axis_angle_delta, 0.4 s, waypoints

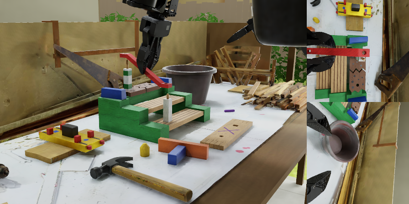R 379 -447 252, 76 30 -57, 36 -93 -1, 92. L 402 99 198, 29 -1 -96, -1 -100 0, 20. Camera -233 945 351, 56 -79 -23, -81 -58 0

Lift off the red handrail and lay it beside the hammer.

left position: -1.7 5.3 -0.8; rotation: 0.01 0.89 -0.45 3.3; gripper: 0.4
